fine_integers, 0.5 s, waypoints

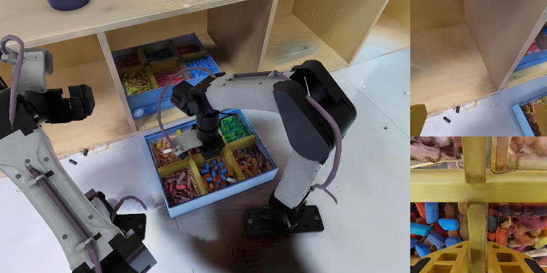R 194 -40 60, -1 -2 -100, 94 33 -1, 13. L 189 271 309, 83 -2 -56, 0 -100 4, 94. Camera -207 -5 710, 57 -4 -82, -5 -100 1
19425,-4043,6025,18105,25618,-284,1287,18924,27068,30861,27422,385,14561,9397

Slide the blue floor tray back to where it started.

23598,-2876,7507,18088,25651,-102,0,18925,27071,30869,27416,388,14583,9400
